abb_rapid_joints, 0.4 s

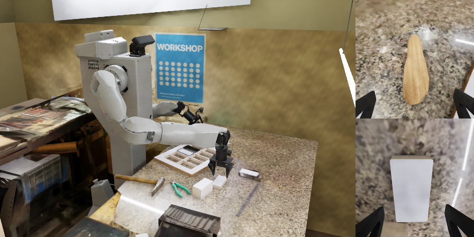R joints -67 -41 82 79 7 -43 76, 661 -205 55, 1 -1 -100, 99 -11 1, 69. L joints -29 16 3 -138 41 53 -39, 404 295 91, 74 16 -65, 21 -98 0, 90. Torso joints -151. Base. Head -6 50. Camera 983 -1589 873, -35 87 -34, 93 37 0
T_ROB_R: MoveAbsJ [-67.0,-41.3,81.6,78.6,7.2,-42.8,75.9], vmax, fine, tool0;
T_ROB_R: g_MoveTo 69.5;
T_ROB_L: MoveAbsJ [-28.6,16.4,2.6,-137.8,41.3,53.5,-38.7], vmax, fine, tool0;
T_ROB_L: g_MoveTo 89.6;
Set_torso [-151.2];
Set_base [0.0,0.0,0.0];
Set_head [-6.1,50.0];

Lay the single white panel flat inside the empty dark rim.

T_ROB_R: MoveAbsJ [-65.6,-40.7,81.7,77.5,7.1,-42.5,74.2], vmax, fine, tool0;
T_ROB_R: g_MoveTo 64.8;
T_ROB_L: g_MoveTo 89.4;
